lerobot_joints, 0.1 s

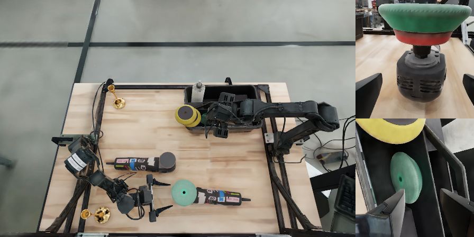R joints -8 81 63 -50 26 -8, 123 -163 169, 49 27 -83, 87 -18 46, 35. L joints -45 128 44 72 -52 -9, -215 51 77, 13 -99 -11, -99 -13 0, 80. Camera -304 6 1040, 42 1 -91, 0 -100 -1
{"right_j1.pos": -8.5, "right_j2.pos": 81.5, "right_j3.pos": 62.7, "right_j4.pos": -49.9, "right_j5.pos": 26.3, "right_j6.pos": -7.7, "right_grip.pos": 43, "left_j1.pos": -45.3, "left_j2.pos": 128.2, "left_j3.pos": 44.3, "left_j4.pos": 72.0, "left_j5.pos": -52.1, "left_j6.pos": -9.2, "left_grip.pos": 100}

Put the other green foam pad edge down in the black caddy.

{"right_j1.pos": -8.3, "right_j2.pos": 81.3, "right_j3.pos": 62.6, "right_j4.pos": -49.7, "right_j5.pos": 26.2, "right_j6.pos": -7.5, "right_grip.pos": 50, "left_j1.pos": -45.3, "left_j2.pos": 128.2, "left_j3.pos": 44.3, "left_j4.pos": 72.0, "left_j5.pos": -52.1, "left_j6.pos": -9.2, "left_grip.pos": 100}
